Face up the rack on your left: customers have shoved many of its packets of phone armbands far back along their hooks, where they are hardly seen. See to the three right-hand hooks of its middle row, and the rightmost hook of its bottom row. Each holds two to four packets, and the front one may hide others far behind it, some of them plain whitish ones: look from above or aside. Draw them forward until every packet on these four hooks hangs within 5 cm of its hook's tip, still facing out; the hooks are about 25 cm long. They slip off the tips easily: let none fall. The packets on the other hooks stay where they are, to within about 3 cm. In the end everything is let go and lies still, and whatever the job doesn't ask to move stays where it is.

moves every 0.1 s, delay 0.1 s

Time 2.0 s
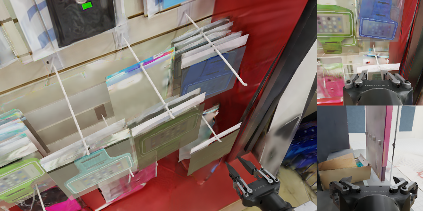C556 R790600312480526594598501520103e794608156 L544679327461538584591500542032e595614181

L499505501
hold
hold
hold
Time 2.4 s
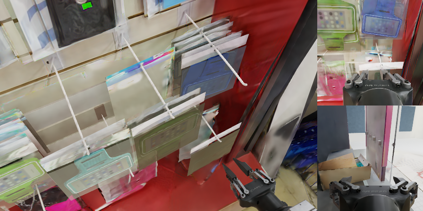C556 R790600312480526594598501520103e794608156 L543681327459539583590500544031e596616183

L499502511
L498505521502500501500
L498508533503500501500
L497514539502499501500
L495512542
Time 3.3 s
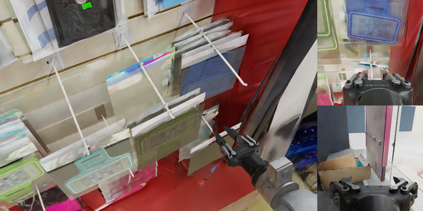C556 R790600312480526594598501520103e794608156 L540686353458534584590499544031e597623209

L484502529496500498500
L483501529496500498500
L482503528495500499500
L483504527495499499500
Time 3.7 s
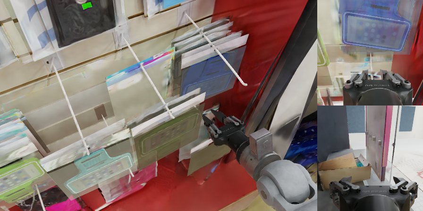C556 R790600312480526594598501520103e794608156 L533686366459538583589499545031e595621225

L484507525495499498500
L488514518493500497500
L489519511492499497500
L491520506493499497500
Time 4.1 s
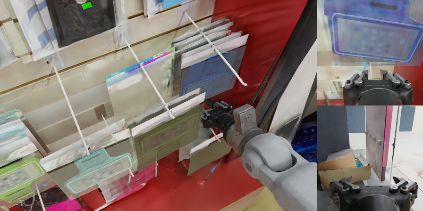C556 R790600312480526594598501520103e794608156 L527688378461546579590500544031e595615243

L494519505494499497500
L498513495496499498500
L503506488
L509503479497500499500
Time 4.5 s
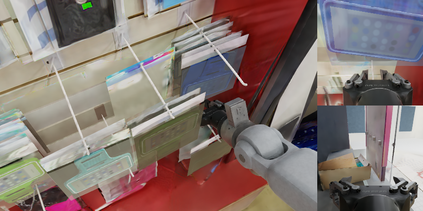C556 R790600312480526594598501520103e794608156 L526693379462553576589499545031e596612250

L513498476497501499500
L516496475498501499500
L517497473497501499500
L515498480
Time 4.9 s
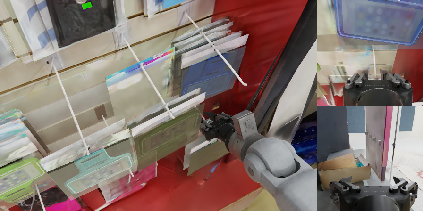C556 R790600312480526594598501520103e794608156 L531694368462557573589500546031e594617236

L512498486498501499500
L508499490
L505499492
L504490494502500500500
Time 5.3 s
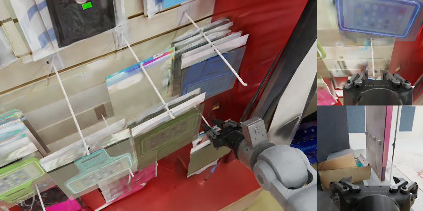C556 R790600312480526594598501520103e794608156 L535694363464559572589500545031e593619228

L503481496504500501500
L507475487504500502500
L513474476504500502500
L520479464
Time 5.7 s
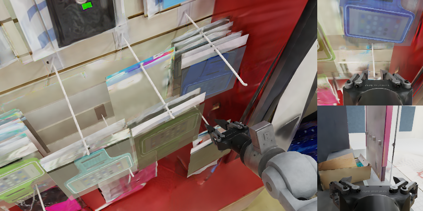C556 R790600312480526594598501520103e794608156 L536687357462555574589500546031e593620218

L524481458
L522473462
L520462468499501499500
L513449483
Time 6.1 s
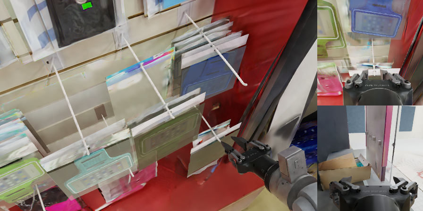C556 R790600312480526594598501520103e794608156 L545679340462556574589500546031e594620199

L509442495499501500500
L506441500499500499500e480483497
L503440501499500499500e475480500
L503443499498501500500
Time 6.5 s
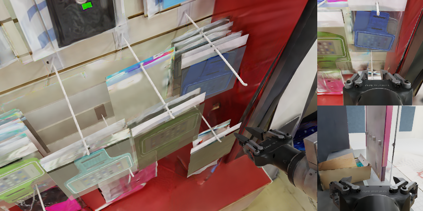C556 R790600312480526594598501520103e794608156 L548658337463559572589499546031e589614193

L504444500498501500500
L503444500498501501500e452445502
L503445499497501501500e457442504
L501448504497501500500
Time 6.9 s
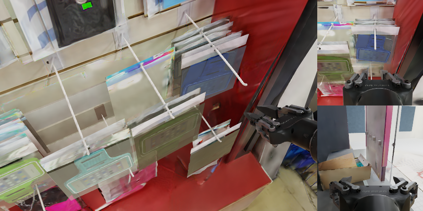C556 R790600312480526594598501520103e794608156 L549635337464562570589499546031e574597195

L498449510497501500500
L489469524497501500500e473445528
L482487535497500500500e477444537
L480502526497499500500
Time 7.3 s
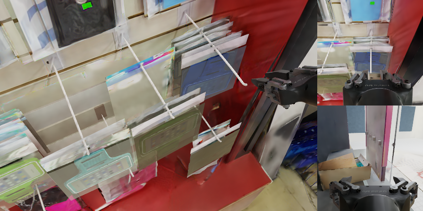C556 R790600312480526594598501520103e794608156 L547618345467565569590499544031e562576202

L485505517498499500500
L492506507e496481510
L496501502e498489504
L499502499
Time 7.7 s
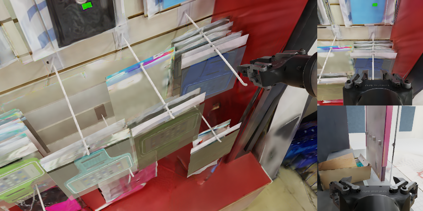C556 R790600312480526594598501520103e794608156 L543618351466566567589499545031e558565210

hold
hold
L495501510
L491502521
L482502533498500500500
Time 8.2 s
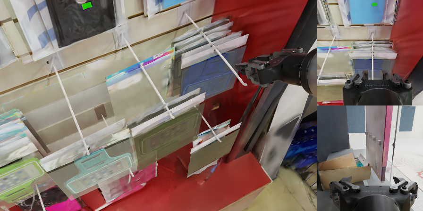C556 R790600312480526594598501520103e794608156 L542619354467566567589499545031e558560214

L477503541
L470502545
L469506543498499502500
L468505543498499502500
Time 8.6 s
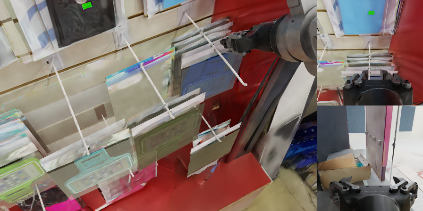C556 R790600312480526594598501520103e794608156 L536620372469568567590498543031e560539235

L468503544498498501500
L469505542
L471507539498499501500
L477516525497499500500
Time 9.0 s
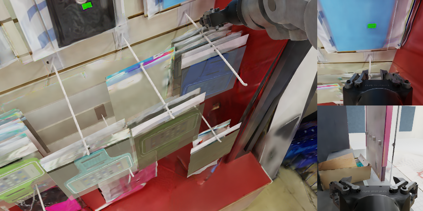C556 R790600312480526594598501520103e794608156 L527623390470570565590499543031e572534260

L481519515498498501500
L486521508498498500500
L491518507498499500500
L495507499498499500500
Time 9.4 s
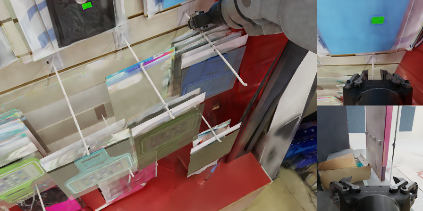C556 R790600312480526594598501520103e794608156 L521632396470573562590499544031e580542272

L500500491
L505499485496500498500
L511505482493501496500
L513503476494501497500
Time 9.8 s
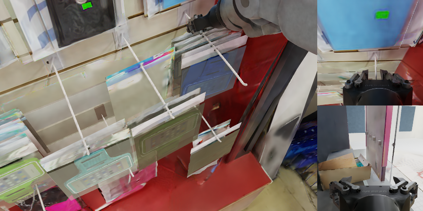C556 R790600312480526594598501520103e794608156 L522633392471576558589500545031e579541271

L513502470495500498500
L518504467497500498500
L522504468
L523505467e481486467
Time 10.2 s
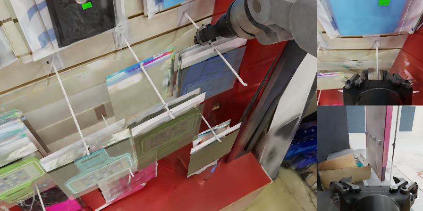C556 R790600312480526594598501520103e794608156 L526632381472579555589500546031e572535261

L523505467e483489467
L522505467
L521505467
L518505474
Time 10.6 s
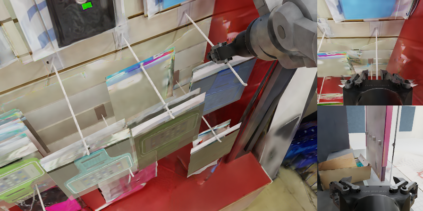C556 R790600312480526594598501520103e794608156 L532632368472579555589500546031e565532247

L516504481
L511503487
L508503489
L505491493501501501500
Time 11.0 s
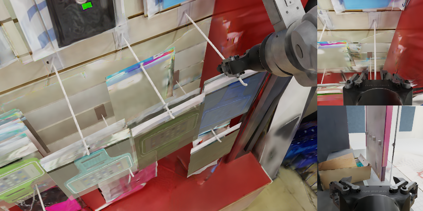C556 R790600312480526594598501520103e794608156 L536632362473579555589500545031e561536237

L503480497503501502500e494505482
L496468499506500503500e492515475
L487463497508499505500
L470481493505497505500
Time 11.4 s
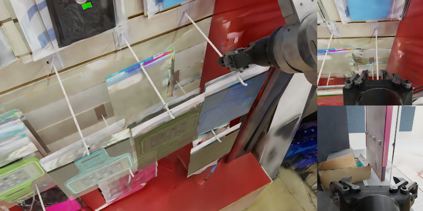C556 R790600312480526594598501520103e794608156 L534622360468574559589502545031e558541229

L458497491502496505500
L446502488501494506500
L444503487501493505500
L447501489501494505500
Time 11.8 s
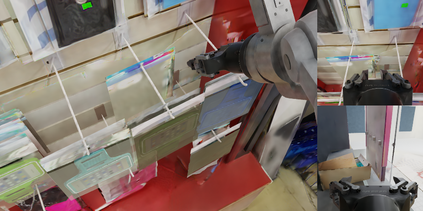C556 R790600312480526594598501520103e794608156 L516620355458569559586508551031e557552222

L448501489501494505500
L461503490500496504500
L472503492500497503500
L487500497
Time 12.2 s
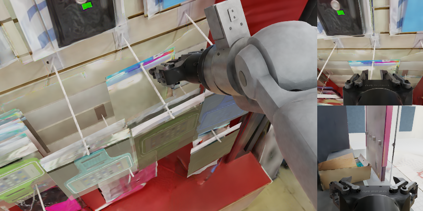C556 R790600312480526594598501520103e794608156 L498621351450566557582513556031e557552221

L496501498
hold
hold
L496501508
L492501517498500500500
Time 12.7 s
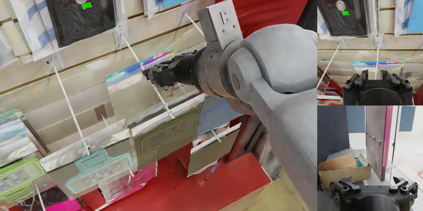C556 R790600312480526594598501520103e794608156 L496621350449565557581513557031e557552222

L480498526496500502500e522448561
L476503533497500501500
L474509530497499501500
L476512525497499501500
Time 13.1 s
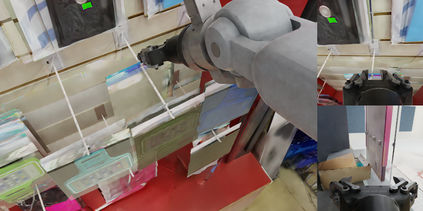C556 R790600312480526594598501520103e794608156 L492623363452568555582512556031e565534247

L482517516497499501500
L485518510497499501500
L490517506
L492512506498499501500
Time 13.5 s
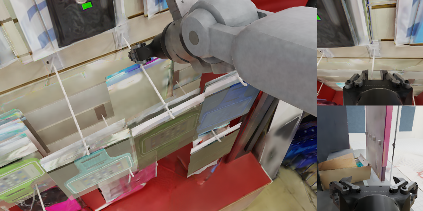C556 R790600312480526594598501520103e794608156 L487631370452571552582514555031e573541263

L497507497
L502500491499500500500
L508501480
L514504475
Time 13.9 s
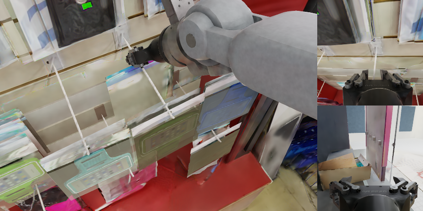C556 R790600312480526594598501520103e794608156 L485633368451571551581516556031e573542263

L521507471
L524508469
L526508468
L526508469
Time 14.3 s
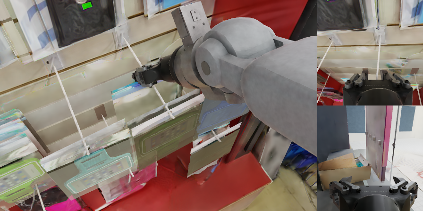C556 R790600312480526594598501520103e794608156 L490633355451571550581517556031e564536246

L522506476
L519505482
L514502489
L512502493e495515482
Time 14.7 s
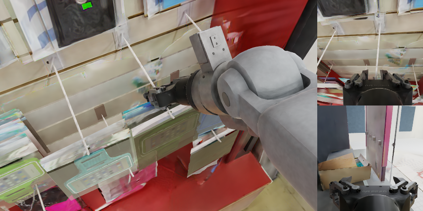C556 R790600312480526594598501520103e794608156 L496634346451572550581517556031e558540230

L507491497502500500500e498502488
L503483499503500501500
L503471499505501502500
L503462496507502503500
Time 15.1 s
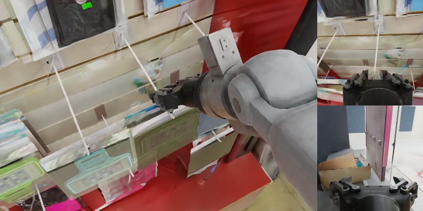C556 R790600312480526594598501520103e794608156 L499630344451569553581514557031e558537224

L511471478506504500516
L519485463505506497516
L522493454503506497527
L524496453503507496519
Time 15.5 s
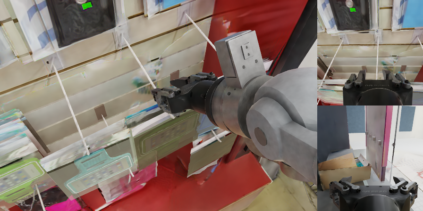C556 R790600312480526594598501520103e794608156 L502618337453563562584509554043e563516221

L523496457503507496524
L520496460503505496516
L516497472503504496515
L511499480501503498508
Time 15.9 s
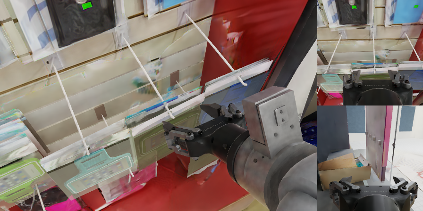C556 R790600312480526594598501520103e794608156 L511614320462561569589502546072e570502211

L506500490
L503500497
hold
hold
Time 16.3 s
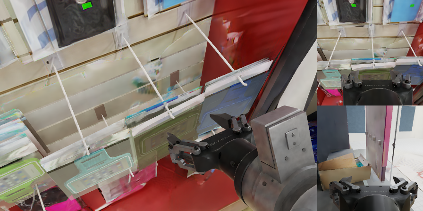C556 R790600312480526594598501520103e794608156 L513614316465561571590501544079e572499209

hold
hold
hold
hold
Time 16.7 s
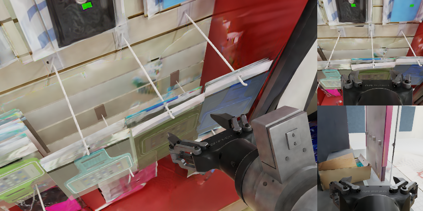C556 R790600312480526594598501520103e794608156 L513614316465561571590500544079e572499209

hold
hold
hold
hold
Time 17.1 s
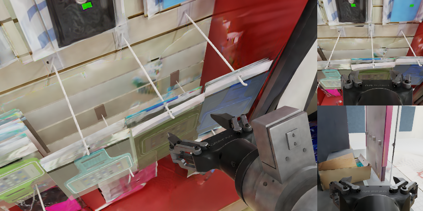C556 R790600312480526594598501520103e794608156 L514614316465561571590500544079e572499209

hold
hold
hold
hold
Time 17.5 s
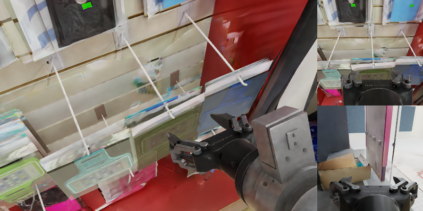C556 R790600312480526594598501520103e794608156 L514614316465561571590500544079e572499209

done
